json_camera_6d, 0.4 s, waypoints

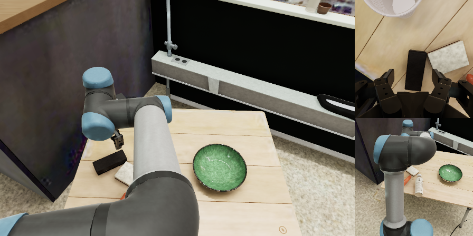R -230 77 840, -6 64 76, 61 63 -48, 64. Camera 822, 2 -66 -75
{"arm": {"position": [-0.230, 0.077, 0.840], "rotation": [0.794, -0.433, 0.427, 0.605, 0.633, -0.483], "gripper": 0.064}}

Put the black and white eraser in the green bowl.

{"arm": {"position": [-0.269, 0.134, 0.868], "rotation": [0.859, -0.369, 0.354, 0.511, 0.655, -0.557], "gripper": 0.064}}
